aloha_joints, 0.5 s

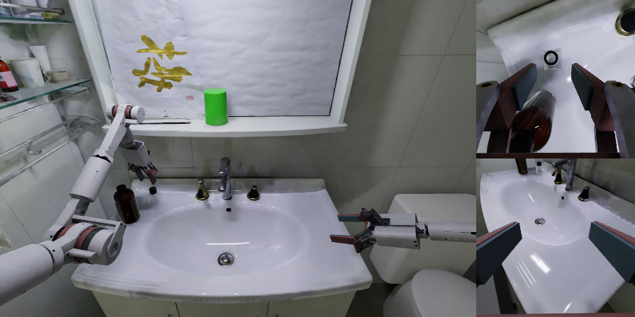R joints 165 -20 -164 -108 115 37 -35, 575 -266 145, 48 74 -47, 84 -54 3, 78. L joints -150 -96 96 -60 1 103 9, 825 364 138, 30 0 -95, -29 -95 -10, 45. Torso joints 445. Base. Head 0 30. Camera 109 0 643, 87 2 -50, 1 -100 -1
[-2.621, -1.681, 1.681, -1.041, 0.009, 1.791, 0.155, 0.57, 2.888, -0.356, -2.855, -1.880, 2.007, 0.653, -0.613, 0.99, 0.445, 0.000, 0.000, 0.000, 0.000, 0.521]

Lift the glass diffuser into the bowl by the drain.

[-2.638, -1.669, 1.627, -0.926, -0.017, 1.702, 0.063, 0.59, 2.888, -0.356, -2.855, -1.880, 2.007, 0.653, -0.613, 0.99, 0.445, 0.000, 0.000, 0.000, 0.000, 0.521]
